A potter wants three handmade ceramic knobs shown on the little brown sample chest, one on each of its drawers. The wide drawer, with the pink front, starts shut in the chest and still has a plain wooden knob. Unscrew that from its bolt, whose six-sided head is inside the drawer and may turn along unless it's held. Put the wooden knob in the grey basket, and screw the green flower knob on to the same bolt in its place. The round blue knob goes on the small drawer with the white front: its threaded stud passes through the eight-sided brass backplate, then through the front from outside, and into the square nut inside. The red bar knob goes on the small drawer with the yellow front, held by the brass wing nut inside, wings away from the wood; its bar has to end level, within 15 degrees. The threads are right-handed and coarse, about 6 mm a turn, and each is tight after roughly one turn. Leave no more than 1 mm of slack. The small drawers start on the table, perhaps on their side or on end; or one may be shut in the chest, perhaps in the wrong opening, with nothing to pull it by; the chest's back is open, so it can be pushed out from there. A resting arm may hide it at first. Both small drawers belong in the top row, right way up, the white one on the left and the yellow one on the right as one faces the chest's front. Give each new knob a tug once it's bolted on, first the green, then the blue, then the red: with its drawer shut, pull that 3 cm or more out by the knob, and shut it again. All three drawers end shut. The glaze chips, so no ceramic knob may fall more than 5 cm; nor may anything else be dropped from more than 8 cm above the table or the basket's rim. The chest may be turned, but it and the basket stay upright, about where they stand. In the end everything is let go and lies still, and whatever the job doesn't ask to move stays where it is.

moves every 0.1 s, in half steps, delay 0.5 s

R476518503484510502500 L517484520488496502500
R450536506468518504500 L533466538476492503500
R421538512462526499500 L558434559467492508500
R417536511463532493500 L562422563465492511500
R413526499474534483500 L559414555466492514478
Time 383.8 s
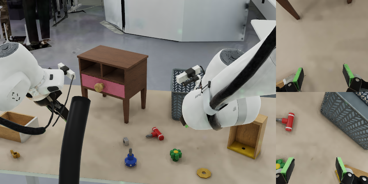C528 R547643471489583555587481546081e572536340 L434648484525587543575511434081e371538370

R411514497483534478500 L554412545468492518478
R411504495496534472500 L546416532474492519461
R407496496506532469500 L542418527478492519472
R402486503522532469474 L528442515482492514481
R401478511535532471474 L519458510485490512491
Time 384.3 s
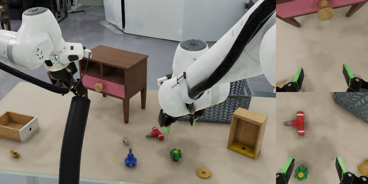C528 R531652470499595531595491529081e566537353 L444634495517596522579500439080e377539381

R401470527552528479476 L508482503493494507500
R402468537562526484485 L504492501
R406464552572524495494
R405464565579524502500
R415464577582520512500
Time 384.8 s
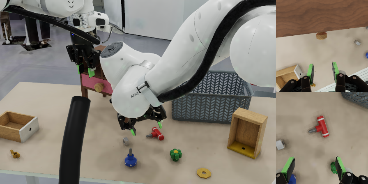C528 R505652469531590531595468498075e557542369 L455615502502600502584500445040e388544399

R420468581583518516500
R429468588579516522500
R431468589578514524500
R442474580565510522500
R452480569555510521500
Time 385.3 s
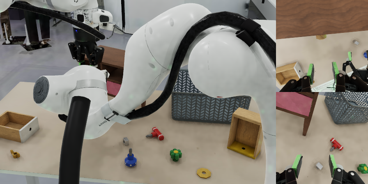C528 R480642480548555569587479456055e540554380 L455614502500600500584500446040e390546402

R468484550538506517500
R476486535528504511500
R490490513513502504500
R494494503
hold
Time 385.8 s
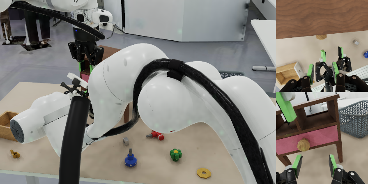C528 R463635501552510585579533448055e520575387 L455614502500600500584500446040e390546402

hold
hold
hold
R512500519502500502495
R525500537502498504495
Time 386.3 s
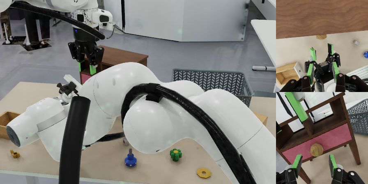C528 R459634507554500584575546452055e515586389 L455614502500600500584500446040e390546401

R528504547502496504492
R521502540502496504500
R508500515502498502460
R498500502500500500460
R498500498500500500460
R500500500500500500464
R500500500500500500468
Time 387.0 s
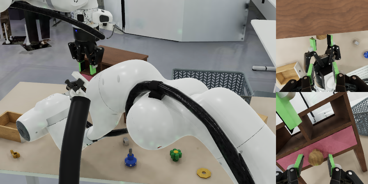C528 R464634515553500585574548453048e516586391 L455614502499600500584500446040e390546401

R500500500500500500468
R487500479500500500468
R475500459
R464500442
R464500440
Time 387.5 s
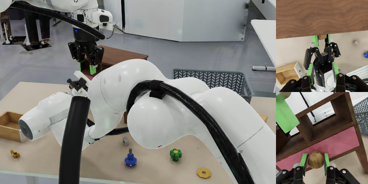C528 R464634516553500585574549454033e517586392 L455614502499600500584500446040e390546401

R471500447
R473500449
R486498457500496500490
R498498466500492500490
R516498480500490502490
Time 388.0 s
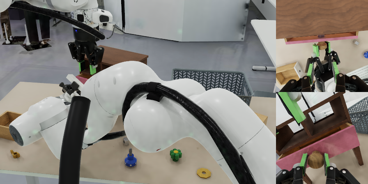C528 R459634507553500585574549454033e515585389 L455614502499600500584500446040e390546401

R519498488500490502490
R511498495
R502498500502502500490
hold
hold
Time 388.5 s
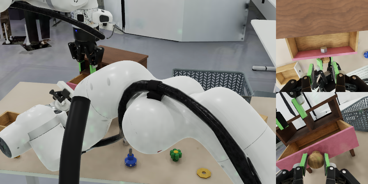C528 R454634497550500587576549456033e514581384 L455614502499600500584500446040e390546401

hold
hold
hold
hold
hold
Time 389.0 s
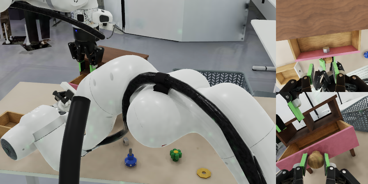C528 R455634496548500588576549458033e515577383 L455614502499600500584500446040e390546401

L506524503502498498500
L513546504502494498500
L519568506502492498500
L523570509502492500500
L517560506
L508550501500496500500
L500534498500498498494
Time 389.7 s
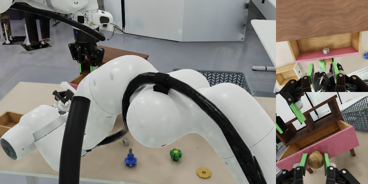C528 R455633496548500588576549458033e515577383 L456617503500600501585500448040e390546402

L498528498500500500494
L498516498500500500461
L500504500500500500466
L500498502500500500469
L500500500500500500478
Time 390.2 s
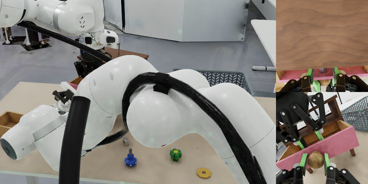C528 R455633496548500588576549458033e515577383 L460632503500600502588501452039e392547404

L500500500500500500479
L500500500500500500479
R500500500479500460490 L500500500500500500479
R500500500458500423490
R500500500453502415490
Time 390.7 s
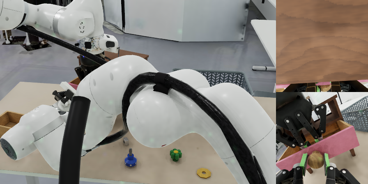C528 R455633496548500588576549458033e515577383 L459635503500600502588501452021e392547404

R500500500453502415490
R500500500455502415490
R500500500455502415490
R500500500455502415490
R500500500453502415490
R500500500453500415490
R502500498455502415490
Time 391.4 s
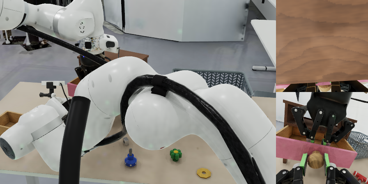C528 R455633496548501588584470455033e515578383 L459635503500600502588501452020e392547404

R502500498455502413490
R502500498455502413490
R502500498455502415490
R502500498455500415490
R502500498453500415490
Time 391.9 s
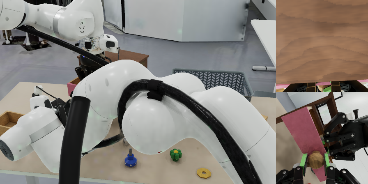C528 R455633496548501588527405486033e513580382 L459635503500600502588501452020e392547404

R502498500453500415490
R502498500455502415490
R502498498455500415490
R502498498455500415490
R502498498453500415490
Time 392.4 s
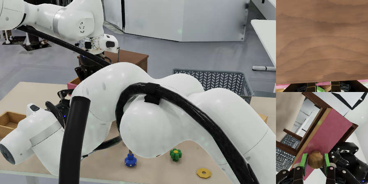C528 R455634495548500588447420529033e512580381 L459635503500600502588501452020e392547404

R500498500455500415490
R500498500455500415490
R500498500453500415490
R500498498453500415490
R500498498453500415490
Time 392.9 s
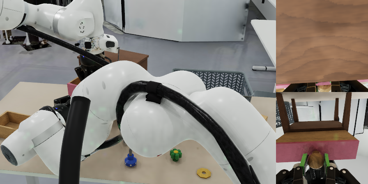C528 R455634495548500588412503548033e513578380 L459635503500600502588501452020e392547404

R500498498455500415490
R500498500455500415490
R500498500453500415490
R500500500466500436490
R500498500476500457490
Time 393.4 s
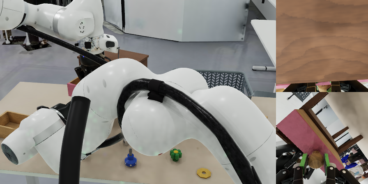C528 R455634495548500588451583527033e513577379 L459635503500600502588501452020e392547404

R495500495489500479490
R492500487
R493500489
R498500496
hold
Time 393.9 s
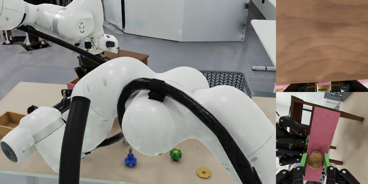C528 R455634494548500588520597489033e513576378 L459635503500600502588501452020e392547404

hold
hold
hold
R503498473503506510490
R505496447504512518490
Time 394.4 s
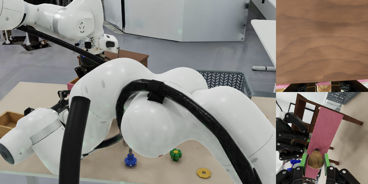C528 R454633493548500588525596486033e513576377 L459635503500600502588501452020e392547404

R545490428512526543490
R586486429519538568490
R610482448522544574490
R603482457523542572490
R598488465527544569490
R599488471529544569490
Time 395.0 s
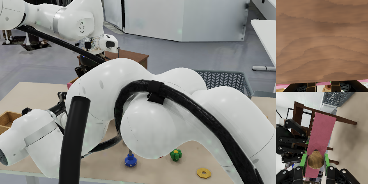C528 R455633486554503584512599489033e513574376 L459635503500600502588501452020e392547404

R601486485531546567490
R600484493530546565490
R598488506532548562490
R596490512532550562490
R596490522532554560490
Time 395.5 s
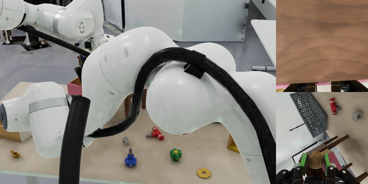C528 R481628473573530561448582522033e525560372 L459635503500600502588501452020e392547404

R594490528532556558490
R589492537531558554490
R588494541529558555490
R585496550527560555490
R585498554527562555490
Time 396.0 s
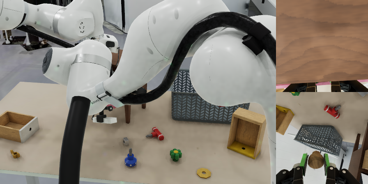C528 R507624475570559540435528571033e543547369 L459635503500600502588501452020e392547404

R583502562525564553490
R577506567523564552490
R574508575521564552490
R571512580519564554490
R567520586517564556490
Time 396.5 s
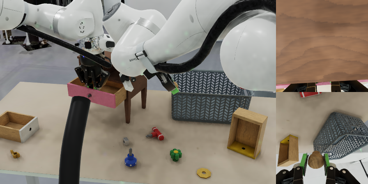C528 R532621487550583526486478597033e557542368 L459635503500600502588501452020e392547404

R566522588515562557490
R556536590513558557490
R548548589512554559490
R521578572507532537490
R497602557504512516490
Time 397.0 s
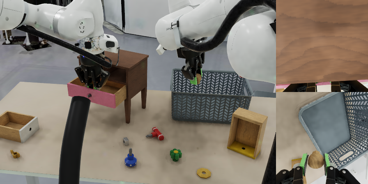C528 R553622506519596523559470575033e563543375 L459635503500600502588501452020e392547404

R471606542502504504490
R482594537
R495572527
R491562525
R490550519
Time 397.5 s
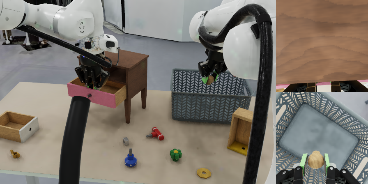C528 R566637527488594531592499539033e567551390 L459635503500600502588501452020e392547404

R492540517
R497516508500500502518
R500502502500500502518
R502496498500500502518
R499500496498500500512
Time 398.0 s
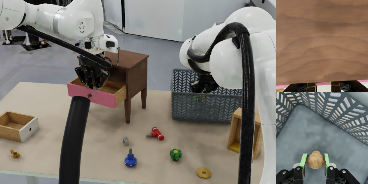C528 R562659535488594532593499538033e564561402 L459635503500600502588501452020e392547404

R499502496
hold
hold
hold
hold
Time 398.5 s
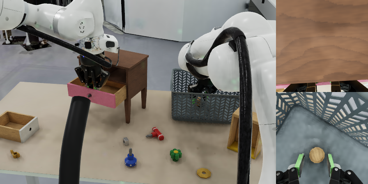C528 R562662537487594532593500537049e564564404 L459635503500600502588501452020e392547404

R503470490
R507440479
R513398462
R518384455
R511386446500492498500
R502396439499486494500
R474436411498458484500
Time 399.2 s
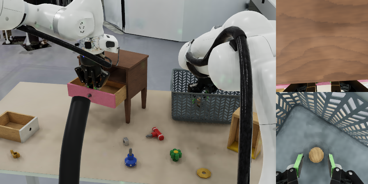C528 R562659536487594532593500538051e564562402 L459635503500600502588501452020e392547404

R451470387499432476500
R438508377499426478500
R446518380501426480500
R451532385500424482510
R447540388498426482510
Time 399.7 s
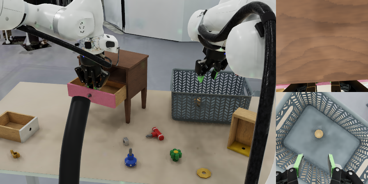C528 R564630523488595530588496548051e568548385 L459635503500600502588501452020e392547404

R448550390496426482508
R448554392494426485500
R448556394492426485500
R451556397492426485500
R454548409490436487500
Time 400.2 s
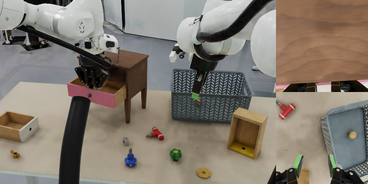C528 R549632491489597520532485594056e570539363 L459635503500600502588501452020e392547404

R462542422491446489500
R475528449493462493500
R483520462493474495500
R496508482498486498500
R499502494
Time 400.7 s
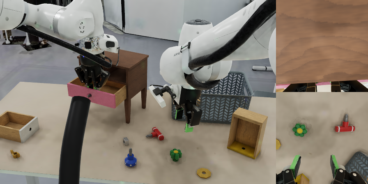C528 R534647463495600506461492592061e571537352 L459635503500600502588501452020e392547404

hold
hold
hold
R500520498
R498540498
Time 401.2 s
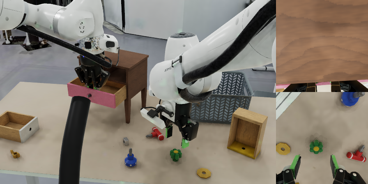C528 R529653452500600500437500578061e570536351 L459635503500600502588501452020e392547404

R498552500500502500494
R496546502500502500494
R496534501500500500490
R496528501500500500495
R498518500500500500460
R498508502500500500460
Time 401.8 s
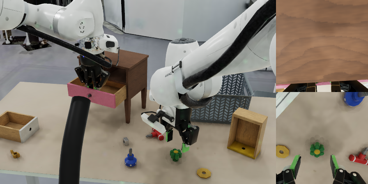C528 R529658452500600501437500578060e570537352 L459635503500600502588501452020e392547404

R498500500500500500460
R498500500500500500463
R500500500500500500465
R500500500500500500465
R498470500500500500465
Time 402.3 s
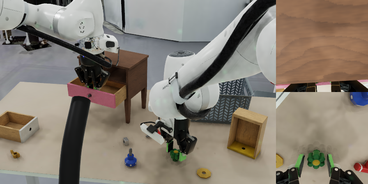C528 R529665452500600500438500578043e567537357 L459635503500600502588501452020e392547404

R498438500
R472418514501480478490
R447426531503460457490
R411454544503450443490
R411470548502444439490
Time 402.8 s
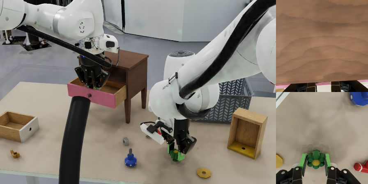C528 R529665452500600501438500578036e567537357 L459635503500600502588501452020e392547404

R411478544502442439490
R406478536502440439490
R404480535500440439490
R402484535500442437490
R402486535500444437490
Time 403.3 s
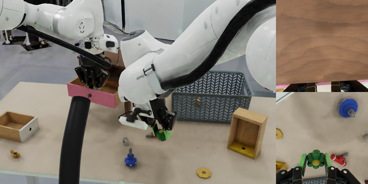C528 R516648458530595508419521554036e560539360 L459635503500600502588501452020e392547404

R402486535500446436490
R402484539500448434490
R402480541499448432490
R406478550502450433490
R410474554506452433490
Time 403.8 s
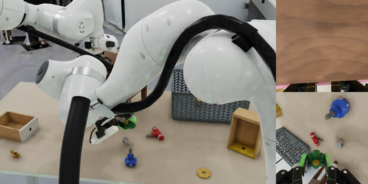C528 R490644467565565539427569506036e538552375 L459635503500600502588501452020e392547404

R426472554507460443490
R438476548506464453490
R459478540504474465490
R473482528503482477490
R487494512503492490490
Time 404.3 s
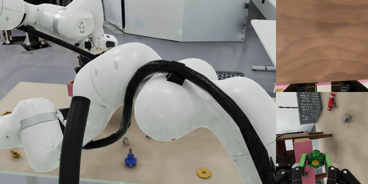C528 R464639477564522573487598482036e518570378 L459635503500600502588501452020e392547404

R494498503
hold
hold
hold
hold
